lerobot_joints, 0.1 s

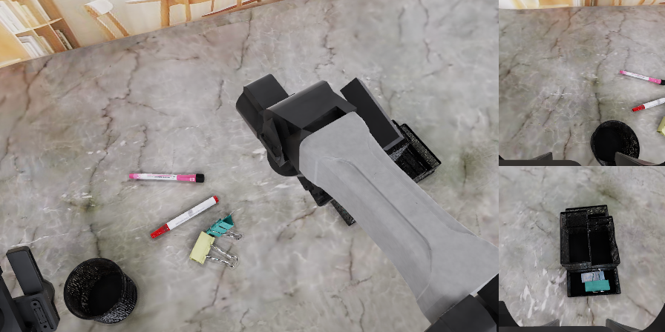R joints 16 112 102 -79 39 95, 384 -187 139, 19 -60 -77, -97 -22 -7, 53. L joints 8 66 64 -43 6 6, 300 251 198, 71 -1 -70, 0 -100 0, 74. Camera 147 1 742, 42 -12 -90, -27 -96 0
{"right_j1.pos": 16.5, "right_j2.pos": 111.7, "right_j3.pos": 102.0, "right_j4.pos": -79.0, "right_j5.pos": 39.4, "right_j6.pos": 94.7, "right_grip.pos": 72, "left_j1.pos": 8.5, "left_j2.pos": 66.3, "left_j3.pos": 64.0, "left_j4.pos": -42.9, "left_j5.pos": 6.2, "left_j6.pos": 5.6, "left_grip.pos": 100}

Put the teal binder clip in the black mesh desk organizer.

{"right_j1.pos": 15.7, "right_j2.pos": 114.5, "right_j3.pos": 110.8, "right_j4.pos": -87.5, "right_j5.pos": 23.5, "right_j6.pos": 98.6, "right_grip.pos": 71, "left_j1.pos": 8.5, "left_j2.pos": 66.3, "left_j3.pos": 64.0, "left_j4.pos": -42.9, "left_j5.pos": 6.2, "left_j6.pos": 5.6, "left_grip.pos": 100}
